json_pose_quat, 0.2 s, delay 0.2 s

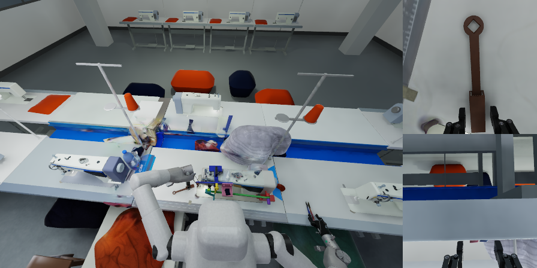R 182 -700 30, 91 -9 -41, 9 100 0, 43. L 399 182 48, -2 5 -100, 95 32 -1, 34. Camera -42 72 1210, 64 0 -77, -1 -100 -1
{"right": {"position": [0.182, -0.700, 0.030], "rotation": [0.542, 0.039, 0.839, -0.026], "gripper": 0.043}, "left": {"position": [0.399, 0.182, 0.048], "rotation": [0.024, -0.584, -0.812, -0.012], "gripper": 0.034}}

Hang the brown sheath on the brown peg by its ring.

{"right": {"position": [0.186, -0.700, 0.016], "rotation": [0.544, 0.037, 0.838, -0.026], "gripper": 0.005}, "left": {"position": [0.399, 0.181, 0.026], "rotation": [0.024, -0.582, -0.813, -0.012]}}
